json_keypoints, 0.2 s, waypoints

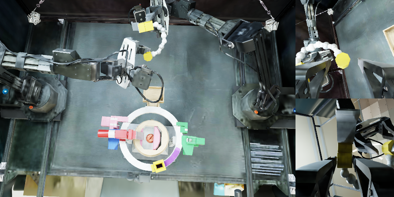R 169 4 370, -74 40 54, -64 -22 -73, 26. L 79 11 319, 47 -62 -63, -67 22 -71, 51. Camera -254 -10 1008, 27 1 -96, 4 -100 0
{"right": {"points": [258.1, -43.8, 306.2, 183.6, 9.2, 387.2, 154.3, -0.6, 353.8]}, "left": {"points": [23.0, 85.3, 394.9, 55.2, 19.0, 293.8, 102.9, 3.7, 343.8]}}

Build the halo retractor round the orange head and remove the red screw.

{"right": {"points": [258.1, -43.8, 306.1, 175.5, 6.6, 377.9, 162.3, 2.1, 362.9]}, "left": {"points": [29.0, 84.6, 393.1, 61.4, 19.0, 291.3, 110.4, 3.7, 342.5]}}
